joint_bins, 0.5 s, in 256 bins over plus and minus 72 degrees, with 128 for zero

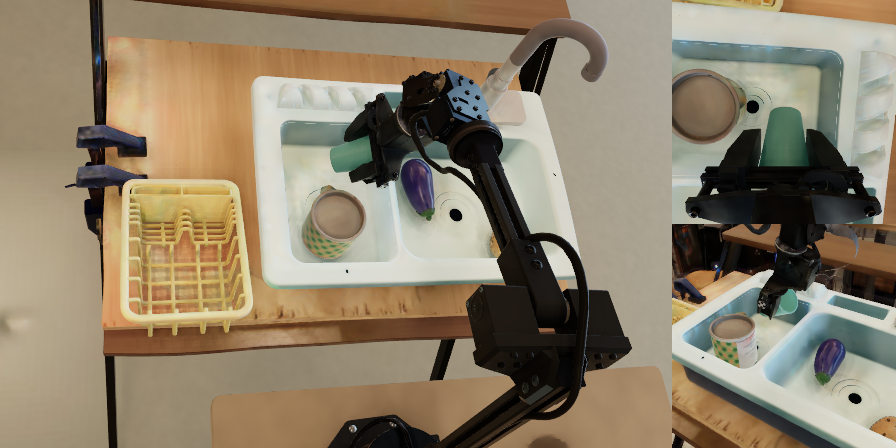R joints -6 9 8 16 67 76, 350 -1 106, 9 27 -96, 100 0 10, 40. Camera 11 253 757, 35 -29 -89, -15 -96 25

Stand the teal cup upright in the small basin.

133 123 135 120 114 113 0
